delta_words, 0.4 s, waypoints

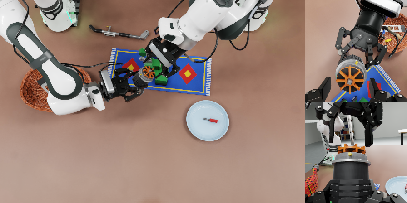R -54 802 380, 91 16 38, 37 10 -92, 61. L -16 729 387, -54 83 -13, -63 -29 73, 67. Camera 1039, -2 94 33, 100 2 0

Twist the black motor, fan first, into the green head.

R left 85 up 2 away 40 tipnear 5 cw 10 tipleft 12 close 40 L right 31 down 83 away 83 tipnear 8 cw 25 tipright 11 open 1
